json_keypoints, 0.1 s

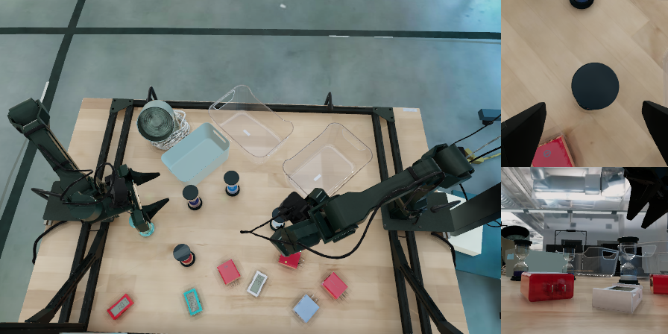R -73 -105 140, 34 39 -86, 75 -66 0, 71. L -3 243 160, 43 -90 -6, 90 43 -9, 80. Camera -331 2 1014, 42 0 -91, 2 -100 1
{"right": {"points": [-114.5, -152.0, 242.5, -107.7, -75.3, 139.8, -39.1, -135.6, 139.9]}, "left": {"points": [-54.5, 351.5, 167.4, 42.0, 265.1, 155.9, -47.5, 221.7, 164.6]}}

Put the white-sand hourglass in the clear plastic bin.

{"right": {"points": [-101.2, -140.1, 225.1, -93.2, -63.8, 122.1, -25.5, -125.1, 122.5]}, "left": {"points": [-54.4, 351.5, 167.4, 42.1, 265.2, 155.9, -47.3, 221.7, 164.6]}}
